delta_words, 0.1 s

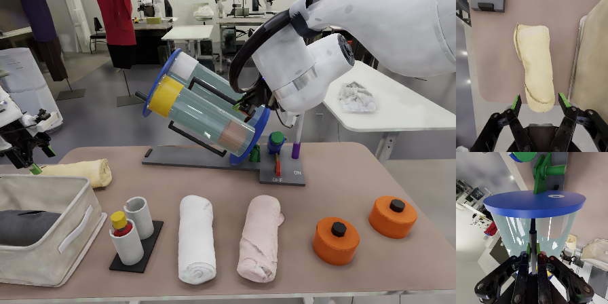R 26 319 711, -59 59 56, -36 43 -83, 15. L -579 476 636, 25 97 3, 10 0 -99, 86. Camera 568, -1 57 82, 100 2 0

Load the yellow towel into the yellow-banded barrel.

R right 0 close 15 L right 7 down 24 ccw 1 open 1
